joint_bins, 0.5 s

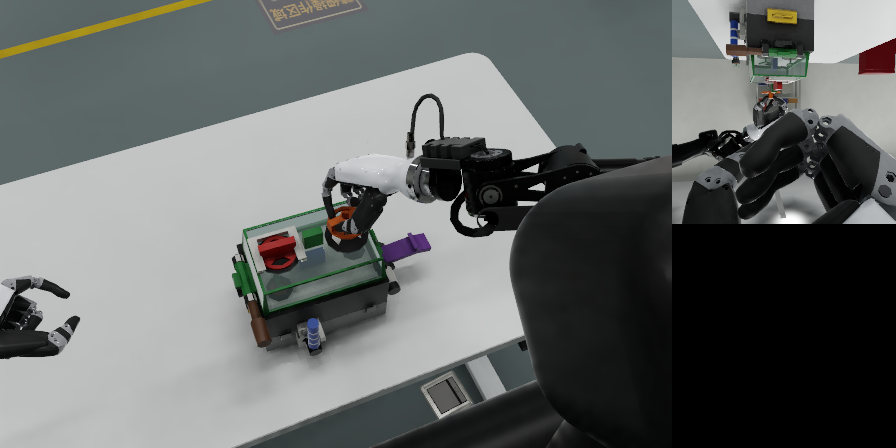R joints 73 -30 9 93 -60 6 -38, 455 -29 198, -5 81 -59, 99 9 4, 10, tips -67 118 184, -76 156 203, -73 119 151, -92 124 140, -112 129 130. L joints -57 70 4 -78 34 -4 -25, 439 322 244, 14 -95 -27, 99 15 0, 31, tips 49 113 185, 52 180 196, 53 126 143, 74 131 135, 94 134 126. Camera -26 173 968, 51 -22 -83, -39 -92 0

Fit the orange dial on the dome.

124 129 126 126 124 125 131 0 128 128 128 128 128 128 128 128 128 128 128 128 128 128 128 128 128 128 128 128 128 128 99 128 128 128 128 128 128 128 128 128 128 128 128 128 128 128
